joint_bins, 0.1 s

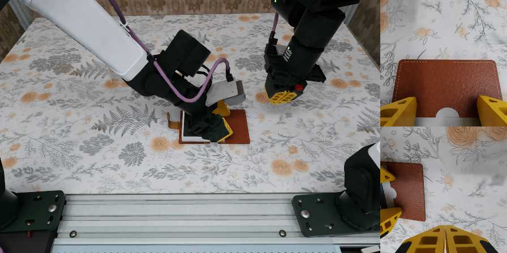R joints 15 81 52 -56 -9 18, 217 -202 83, 0 18 -98, 2 -98 -18, 0. L joints -57 116 56 12 26 26, 211 -105 15, -1 -73 -68, -100 0 1, 55. Camera -161 -33 457, 63 2 -77, 0 -100 -2

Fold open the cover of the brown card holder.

128 128 128 128 128 128 0 129 121 129 122 132 130 33
